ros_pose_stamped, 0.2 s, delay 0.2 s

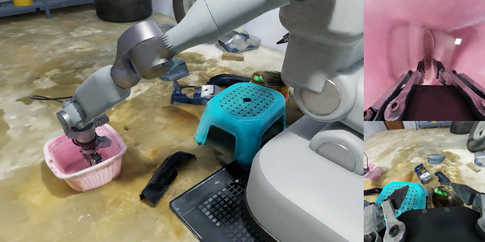R 300 -315 389, 78 25 -57, 29 -96 -2, 101. L 479 522 21, 7 -4 -100, -98 -16 -6, 20. Camera -265 746 778, 61 -54 -59, -66 -75 0
right_pose: {position: {x: 0.2998, y: -0.3146, z: 0.3887}, orientation: {x: -0.877, y: -0.125, z: -0.457, w: 0.079}}
right_gripper: {position: 0.1014}
left_pose: {position: {x: 0.4789, y: 0.5221, z: 0.0207}, orientation: {x: -0.761, y: 0.647, z: -0.041, w: 0.006}}
left_gripper: {position: 0.0203}

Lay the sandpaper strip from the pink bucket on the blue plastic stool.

left_pose: {position: {x: 0.4724, y: 0.5291, z: 0.0697}, orientation: {x: -0.758, y: 0.648, z: -0.070, w: -0.020}}
left_gripper: {position: 0.0137}
